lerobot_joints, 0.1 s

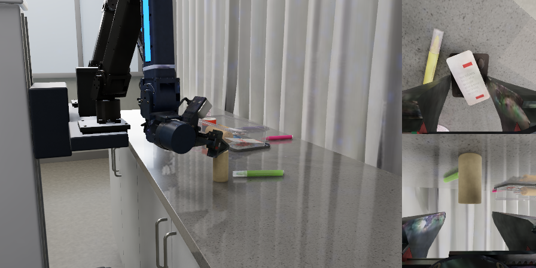R joints -70 124 36 -7 -73 -94, 230 -413 95, 89 33 -31, -35 94 -1, 74. L joints 3 107 39 -23 0 -28, 238 261 48, -1 -1 -100, -51 86 0, 53. Camera -118 -1252 311, 34 92 -20, 94 -35 0
{"right_j1.pos": -70.0, "right_j2.pos": 124.0, "right_j3.pos": 36.0, "right_j4.pos": -6.9, "right_j5.pos": -72.9, "right_j6.pos": -94.3, "right_grip.pos": 88, "left_j1.pos": 3.3, "left_j2.pos": 106.7, "left_j3.pos": 38.9, "left_j4.pos": -23.5, "left_j5.pos": -0.5, "left_j6.pos": -27.6, "left_grip.pos": 63}

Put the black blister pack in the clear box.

{"right_j1.pos": -70.0, "right_j2.pos": 124.0, "right_j3.pos": 36.0, "right_j4.pos": -6.9, "right_j5.pos": -72.9, "right_j6.pos": -94.3, "right_grip.pos": 88, "left_j1.pos": -1.4, "left_j2.pos": 105.1, "left_j3.pos": 43.1, "left_j4.pos": -28.1, "left_j5.pos": -0.6, "left_j6.pos": -39.5, "left_grip.pos": 44}
